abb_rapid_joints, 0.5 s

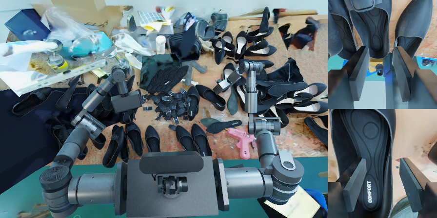R joints 147 -73 -99 -60 31 113 -29, 564 -345 80, 4 20 -98, 55 -82 -15, 31. L joints -135 -87 137 -85 -75 123 -84, 375 197 158, -57 -13 -81, 23 -97 0, 21. Camera -9 10 1243, 37 0 -93, -4 -100 -2
T_ROB_R: MoveAbsJ [146.8,-73.4,-98.9,-59.8,31.3,112.9,-28.7], vmax, fine, tool0;
T_ROB_R: g_MoveTo 31.2;
T_ROB_L: MoveAbsJ [-134.8,-86.7,136.7,-84.9,-75.1,123.1,-83.7], vmax, fine, tool0;
T_ROB_L: g_MoveTo 21.5;

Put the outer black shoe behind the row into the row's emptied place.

T_ROB_R: MoveAbsJ [143.5,-73.3,-99.4,-56.6,31.0,107.1,-30.0], vmax, fine, tool0;
T_ROB_R: g_MoveTo 25.6;
T_ROB_L: g_MoveTo 21.7;
